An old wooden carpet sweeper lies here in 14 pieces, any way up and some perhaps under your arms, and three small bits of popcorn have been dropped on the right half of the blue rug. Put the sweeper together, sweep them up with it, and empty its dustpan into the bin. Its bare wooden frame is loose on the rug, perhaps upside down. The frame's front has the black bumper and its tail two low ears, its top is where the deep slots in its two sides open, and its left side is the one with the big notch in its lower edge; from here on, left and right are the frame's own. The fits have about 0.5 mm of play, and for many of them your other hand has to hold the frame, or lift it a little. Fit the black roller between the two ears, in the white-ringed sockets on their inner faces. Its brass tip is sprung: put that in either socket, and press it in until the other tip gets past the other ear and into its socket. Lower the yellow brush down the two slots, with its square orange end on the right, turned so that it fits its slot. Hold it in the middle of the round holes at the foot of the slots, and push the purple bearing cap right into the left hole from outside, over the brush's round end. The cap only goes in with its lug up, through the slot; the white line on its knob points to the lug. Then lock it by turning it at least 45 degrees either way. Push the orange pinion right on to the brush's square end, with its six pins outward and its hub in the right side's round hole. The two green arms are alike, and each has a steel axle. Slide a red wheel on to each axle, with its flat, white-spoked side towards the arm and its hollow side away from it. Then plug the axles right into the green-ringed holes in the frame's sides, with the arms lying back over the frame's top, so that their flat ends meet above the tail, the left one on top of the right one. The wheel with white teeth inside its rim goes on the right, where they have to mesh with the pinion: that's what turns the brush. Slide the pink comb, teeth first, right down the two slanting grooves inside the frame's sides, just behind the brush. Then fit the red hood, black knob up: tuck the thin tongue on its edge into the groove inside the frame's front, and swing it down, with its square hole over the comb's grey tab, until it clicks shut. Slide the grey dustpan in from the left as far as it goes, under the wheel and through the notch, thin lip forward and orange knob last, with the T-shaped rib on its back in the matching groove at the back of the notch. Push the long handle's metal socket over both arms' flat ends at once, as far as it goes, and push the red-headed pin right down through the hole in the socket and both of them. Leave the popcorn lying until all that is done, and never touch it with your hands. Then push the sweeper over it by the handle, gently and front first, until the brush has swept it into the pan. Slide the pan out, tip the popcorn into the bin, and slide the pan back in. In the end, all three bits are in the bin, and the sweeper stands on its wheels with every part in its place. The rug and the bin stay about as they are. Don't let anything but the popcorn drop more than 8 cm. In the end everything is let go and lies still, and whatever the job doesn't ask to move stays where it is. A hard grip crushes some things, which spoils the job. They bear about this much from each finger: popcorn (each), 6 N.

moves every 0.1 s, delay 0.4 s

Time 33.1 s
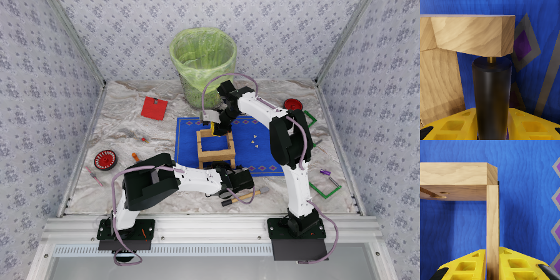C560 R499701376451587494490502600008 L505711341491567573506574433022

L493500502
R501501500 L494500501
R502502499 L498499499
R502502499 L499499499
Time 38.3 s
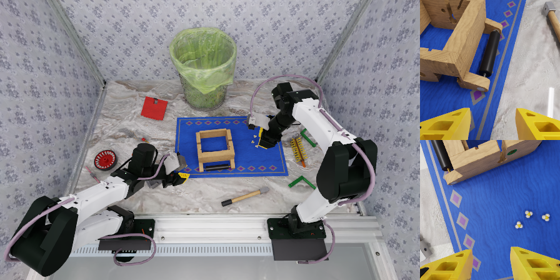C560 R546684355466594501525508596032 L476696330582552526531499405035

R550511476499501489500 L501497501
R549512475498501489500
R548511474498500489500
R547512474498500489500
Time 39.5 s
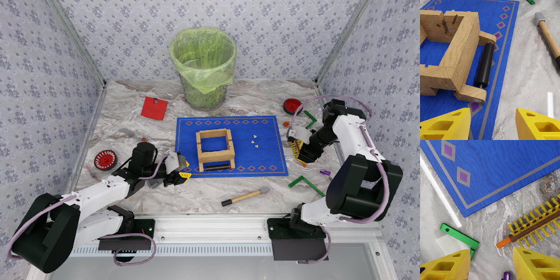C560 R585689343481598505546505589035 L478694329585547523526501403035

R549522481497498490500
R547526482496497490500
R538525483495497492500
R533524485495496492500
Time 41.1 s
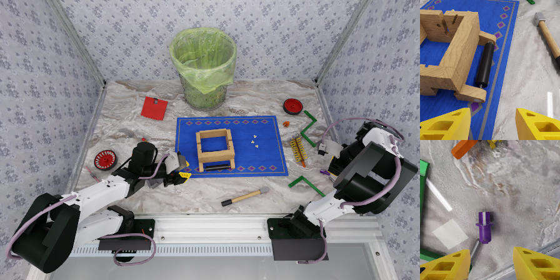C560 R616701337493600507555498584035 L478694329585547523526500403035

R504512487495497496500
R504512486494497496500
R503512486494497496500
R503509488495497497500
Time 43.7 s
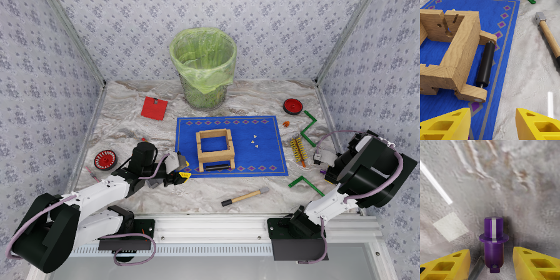C560 R619714333497600502553500585034 L478694329585547523526500404035

R498500503
R498500503501499501493
R498500502501499501493
R498500502
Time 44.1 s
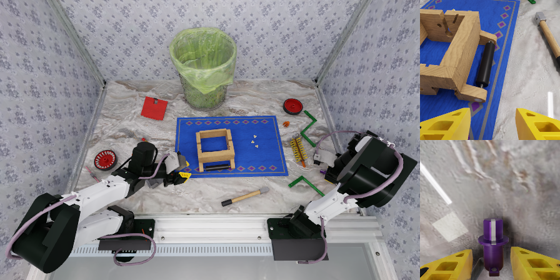C560 R619715333497600502553500585031 L478694329585547523526500404035

R498500502
R499500501
R499500501
R499500501501500501475
R498500502501500501475
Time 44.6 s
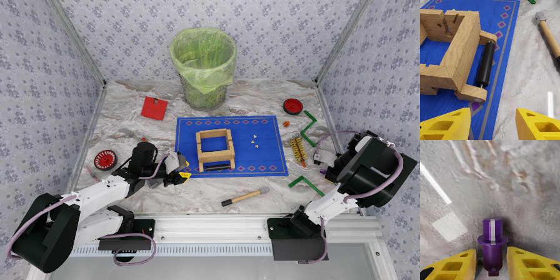C560 R619715333497600503553499585025 L478694329585547523526500404035

R499500501500500500487
R499500501500500500487
R500500500500500500487
hold
hold
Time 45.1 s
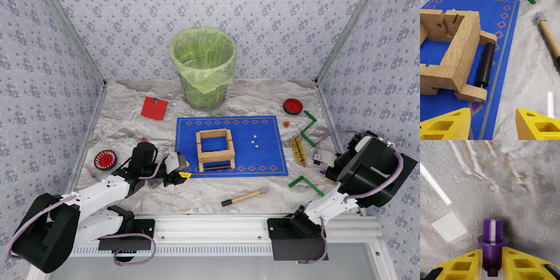C560 R619715333497600503552499585014 L478694329585547523526500404035

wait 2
R499486501
R498472501
R487464500500497500490
R478458500501494499490
R465462497501492499490
R458468493499492501490
R454475489498492502490
R461484485496496503490
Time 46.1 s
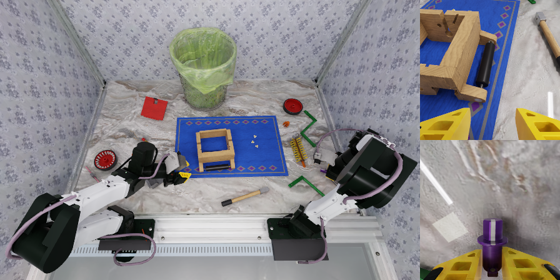C560 R617711334496600503551500586014 L478694329585547523526500404035

R462486484496497502490
R462486485497497502490
R458485486498495501490
R458484485498495501490
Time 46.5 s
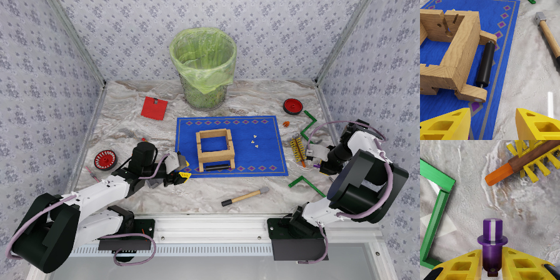C560 R606702335497600505539496592014 L478694329585547523526500404035

R458486485498496501490
R459488484497497501490
R459490484497497501490
R460490484497497501490
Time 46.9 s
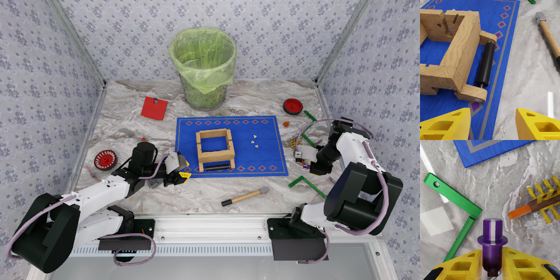C560 R594699334496600504530497595014 L478694329585547523526500404035

R461492484498497501490
R461493484498497500490
R462494485498498500490
R462494486498498500490
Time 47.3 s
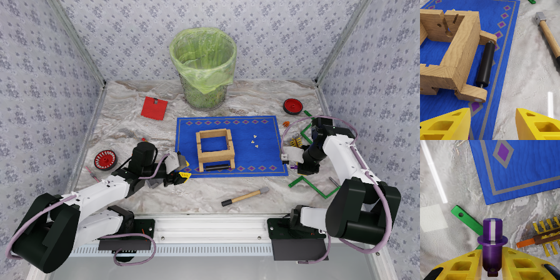C560 R580696332496600503520498598014 L478694329585547523526500404035

R464495487498499500490
R464496487499498500490
R465497489499498500490
R465498491500498500490
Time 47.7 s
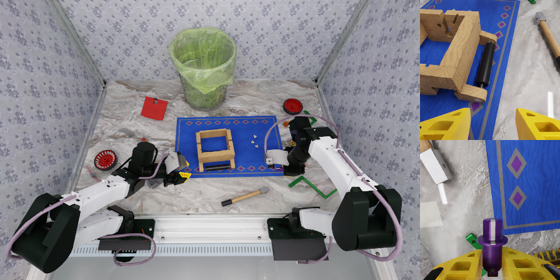C560 R566695330495600502509498600014 L478694329585547523526500404035

R464500494500498500490
R462500498501498500490
R460500502503498501490
R458498506505498502490
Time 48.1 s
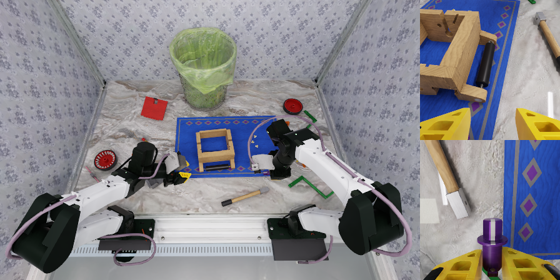C560 R554696326495600500499500600014 L478694329585547523526500404035

R457498508506498503490
R456499508506497503490
R456501508505497503490
R456501508505497503490
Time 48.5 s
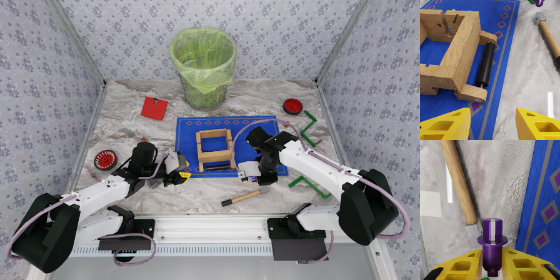C560 R542699321497600495490505599014 L478694329585547524526500404035

R455502508505497504490
R456502507505496504490
R460502507505497504490
R464500507505498504490
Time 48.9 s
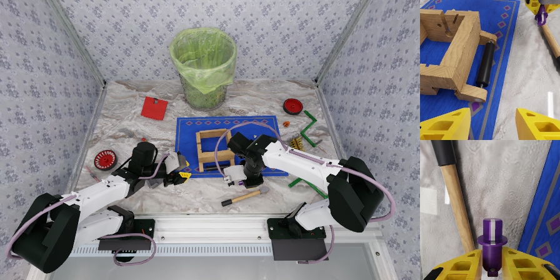C560 R530702320498600495482505598014 L478694329585547524526500404035

R475496509505500504490
R480498509505501504490
R484501509505501504490
R485504508504501503490
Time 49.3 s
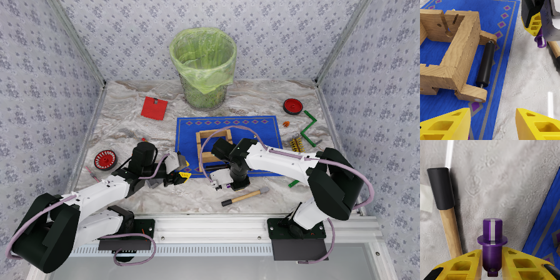C560 R519705319498600494474505596014 L478694329585547524526500404035

R487503507504501503490
R490503507503502502490
R492503506503502502490
R494505505503502501490
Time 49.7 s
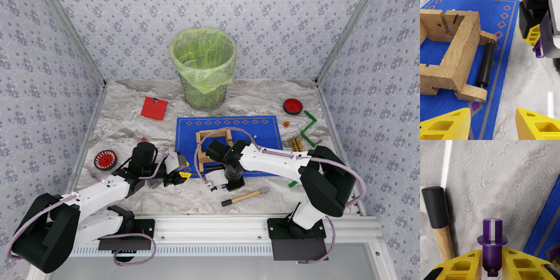C560 R515707319496600496472503596014 L478694329585547524526500404035

R495506504503502501490
R497506503503502501490
R498505503502502500490
R499502503
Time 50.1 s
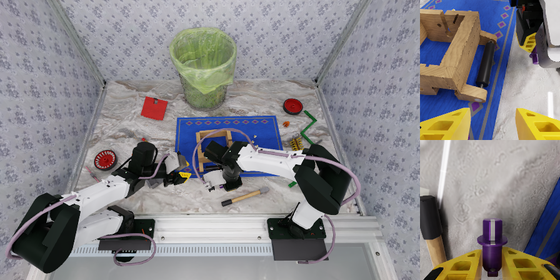C560 R513709320495600496472502596014 L478694329585547524526500404035

R498501504
R498499504503502501490
R498499503503502501490
R499499503
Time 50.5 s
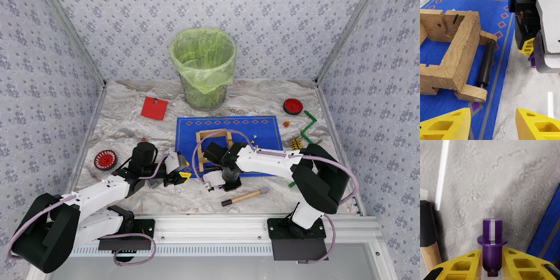C560 R513710320495600497472502596014 L478694329585547524526500404035

R500499502
R501499502
R501499502
R501498502
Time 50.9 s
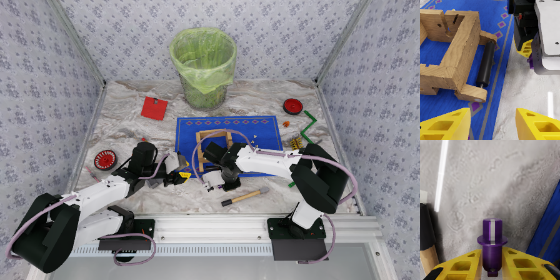C560 R512711320494600497473501596014 L478694329585547524526500404035

R500498501
R500498501
R500498501
R500498501
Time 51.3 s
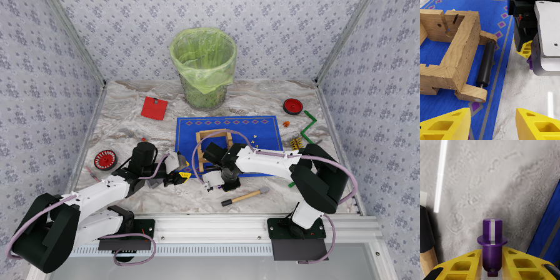C560 R512711320494600498474501597014 L478694329585547524526500404035

R500498500
R501501502
R502503503500501500490
R503505505
R503507505
R503510504
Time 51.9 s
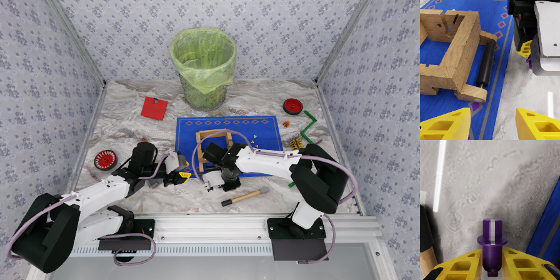C560 R512711321494600498474500597014 L478694329585547524526500404035

R504511504
R503509504
R503507505
R503506504
